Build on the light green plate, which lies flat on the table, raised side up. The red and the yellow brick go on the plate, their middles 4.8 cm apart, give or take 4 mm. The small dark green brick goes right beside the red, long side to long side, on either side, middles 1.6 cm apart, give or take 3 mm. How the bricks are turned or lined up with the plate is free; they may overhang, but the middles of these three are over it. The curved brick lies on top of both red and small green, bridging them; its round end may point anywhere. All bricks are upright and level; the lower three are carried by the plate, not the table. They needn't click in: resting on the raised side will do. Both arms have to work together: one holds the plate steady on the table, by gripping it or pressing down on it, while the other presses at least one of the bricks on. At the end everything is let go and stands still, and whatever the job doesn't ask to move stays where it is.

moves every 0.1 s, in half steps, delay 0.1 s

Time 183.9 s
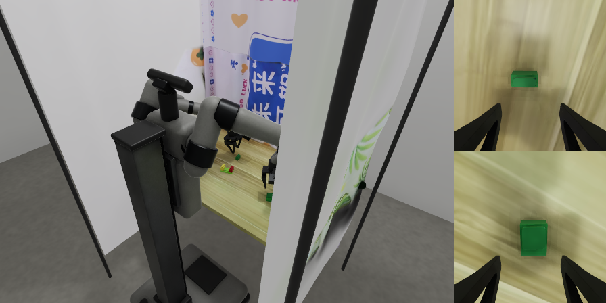C535 R550716485497598482402501519056e548618434 L509716563515598491453499412054e426634543

L504500505
hold
hold
hold
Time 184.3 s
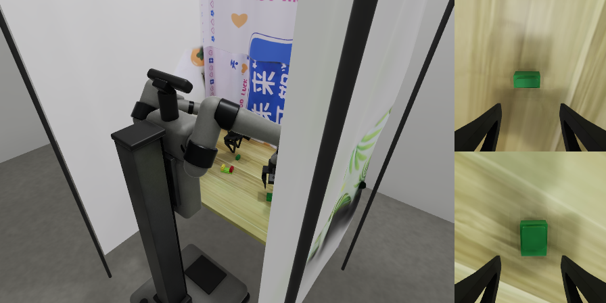C535 R550716485497598482402501519056e548618434 L509716564516598492452500412054e426634543

L504518502
L508532501
L510536497
L510528497
L510516499
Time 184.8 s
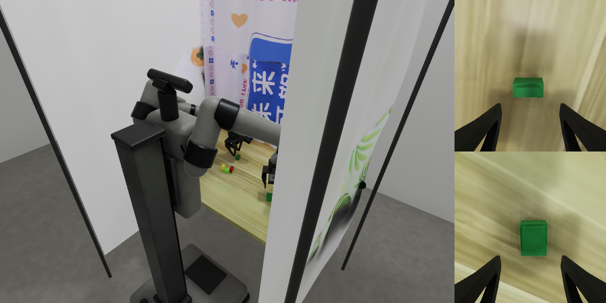C535 R550716485497598482402501519056e548618434 L510721564515599492452500412054e428637542

L506514501
L506512501
L504512499
L504510499
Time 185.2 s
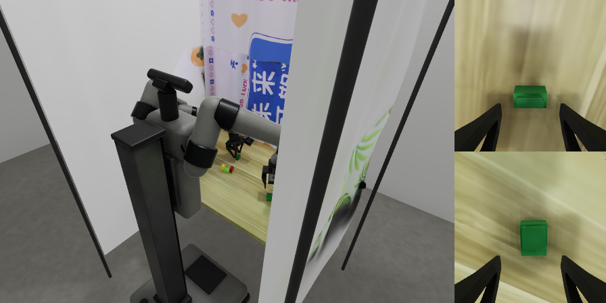C535 R550716485497598482402501519056e548618434 L511725564515598492452500412054e430639542

L503508500
L503504503
L503504503500500500495
L503506500500500500495
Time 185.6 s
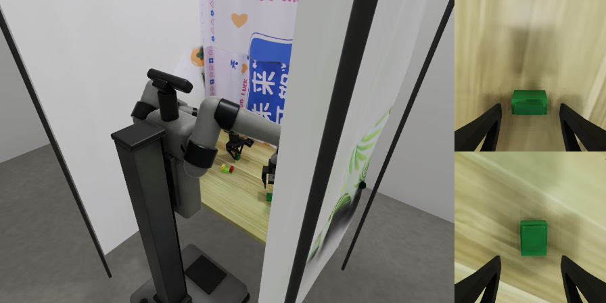C535 R550716485497598482402501519056e548618434 L512726563515598492452500412053e430640541

L503506497500500500492
L502502499500500500492
L501500502500500500492
L500498503500500500492
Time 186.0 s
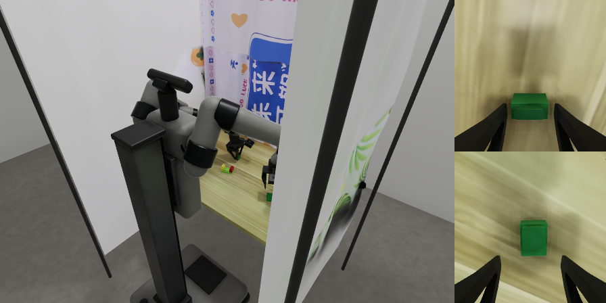C535 R550716485497598482402501519056e548618434 L512727563515599492452500412042e431641541

L501498502500500500492
L501498502500500500492
L501498502500500500492
L501498502500500500492
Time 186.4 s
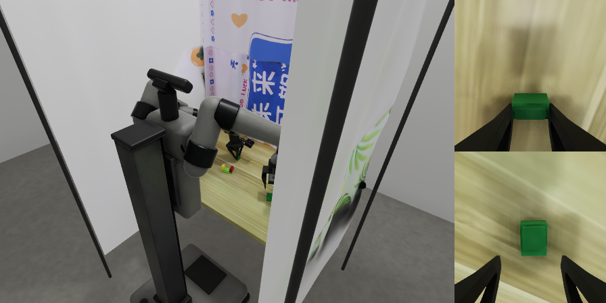C535 R550716485497598482402501519056e548618434 L512727563515599492452500412031e431641541

L500498503500500500492
L500500500500500500495
L500500500500500500495
L500500500500500500506
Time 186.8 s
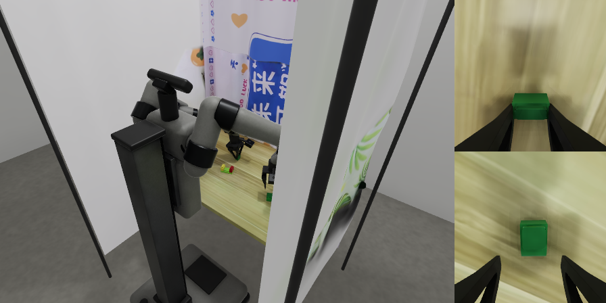C535 R550716485497598482402501519056e548618434 L512727563515599492452500412030e431641541

hold
hold
hold
L500474500
L500446500
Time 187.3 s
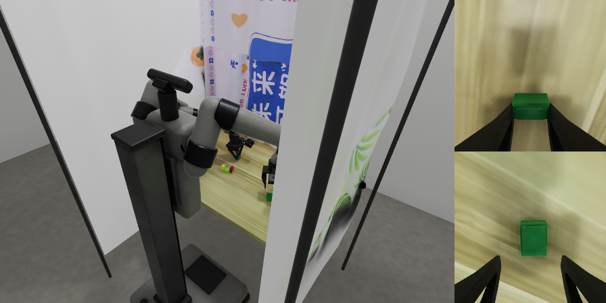C535 R550716485497598482402501519056e548618434 L512727563515599492452500412030e430640542

L486430477502490499500
L470432457503480497500
L458458444503476497500
L451480442502478499500
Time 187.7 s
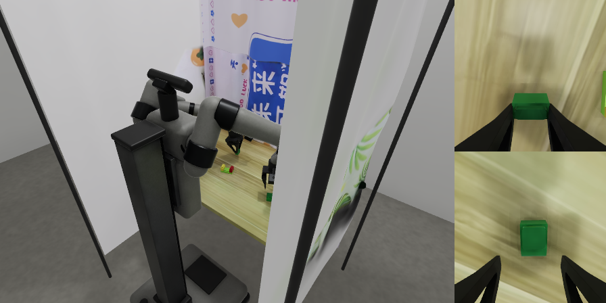C535 R550716485497598482402501519056e548618434 L511714558518598496459503409030e425636543

L458494452500484500500
L459496448500484500500
L458494444502480499500
L463498443497484500500
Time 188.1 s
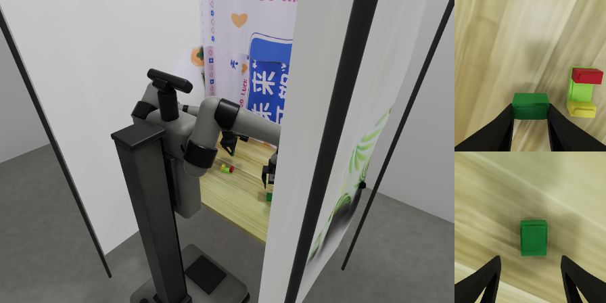C535 R550716485497598482402501519056e548618434 L503710547521598502474507404030e417642541

L461510444496492501500
L466510453
L466510453e476508494
L474508462e483498498
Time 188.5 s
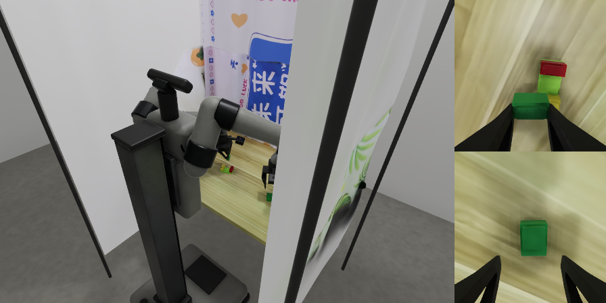C535 R550716485497598482402501519056e548618434 L498711539521598501478506403030e412649539

L485514482498504504500
L502516490
L505518496498504501500
L506514498
